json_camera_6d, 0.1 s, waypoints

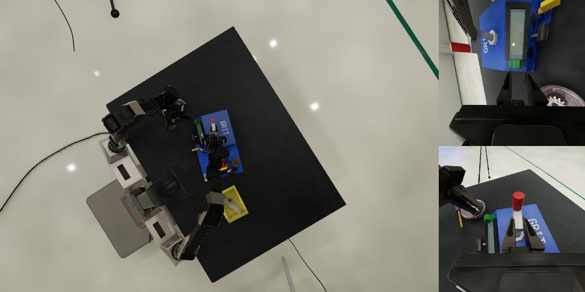R -29 -91 1301, -6 -90 43, 100 -7 1, 18. L -152 -142 1346, 68 38 62, -73 24 64, 29. Camera 1459, 0 -6 -100
{"right": {"position": [-0.029, -0.091, 1.301], "rotation": [-0.025, -0.433, -0.901, 0.998, -0.068, 0.006], "gripper": 0.018}, "left": {"position": [-0.152, -0.142, 1.346], "rotation": [-0.092, 0.892, -0.444, -0.726, 0.245, 0.642], "gripper": 0.029}}

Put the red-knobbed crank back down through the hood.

{"right": {"position": [-0.029, -0.091, 1.312], "rotation": [-0.017, -0.437, -0.900, 0.998, -0.060, 0.010], "gripper": 0.000}, "left": {"position": [-0.152, -0.143, 1.346], "rotation": [-0.101, 0.896, -0.433, -0.724, 0.232, 0.650], "gripper": 0.029}}
